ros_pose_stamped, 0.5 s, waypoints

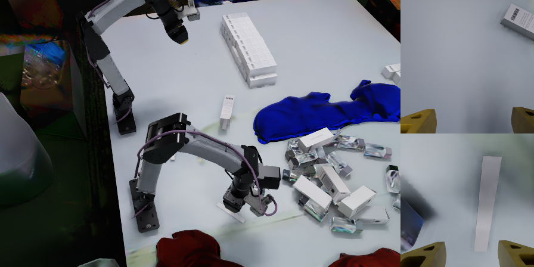R 294 -316 65, -4 2 -100, -75 -66 2, 36. L 276 258 313, 44 0 -90, 1 -100 0, 50. Camera 38 -748 1086, 18 58 -80, 96 -29 0
right_pose: {position: {x: 0.2937, y: -0.3163, z: 0.0649}, orientation: {x: -0.911, y: 0.412, z: 0.024, w: 0.001}}
right_gripper: {position: 0.0356}
left_pose: {position: {x: 0.2761, y: 0.2577, z: 0.3131}, orientation: {x: 0.974, y: 0.005, z: 0.226, w: 0.001}}
left_gripper: {position: 0.0500}

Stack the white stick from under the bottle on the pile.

right_pose: {position: {x: 0.2863, y: -0.3267, z: 0.0689}, orientation: {x: -0.893, y: 0.449, z: 0.005, w: 0.000}}
right_gripper: {position: 0.0347}
left_pose: {position: {x: 0.2767, y: 0.2577, z: 0.3138}, orientation: {x: 0.974, y: 0.003, z: 0.227, w: 0.001}}
left_gripper: {position: 0.0503}
